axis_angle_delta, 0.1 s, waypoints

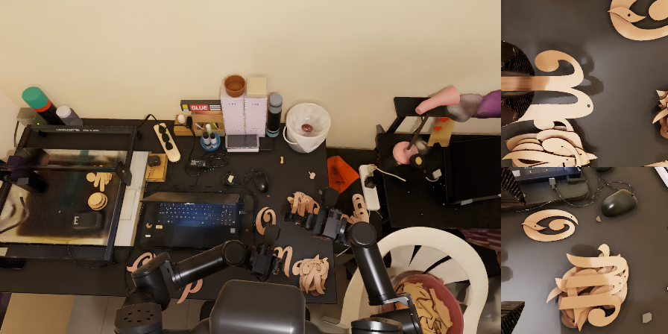R 413 -155 139, 27 31 -91, -23 -90 -38, 104. L 260 -78 68, 7 -30 -95, -27 -92 27, 17. Camera 70 9 1344, 43 2 -90, 3 -100 -1

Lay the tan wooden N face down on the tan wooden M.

right position: -2.8 1.4 1.0; rotation: 0.99 -0.10 0.09 5.5; gripper: 10.4
left position: -0.3 0.0 1.3; rotation: -0.96 0.22 0.16 6.3; gripper: 0.3
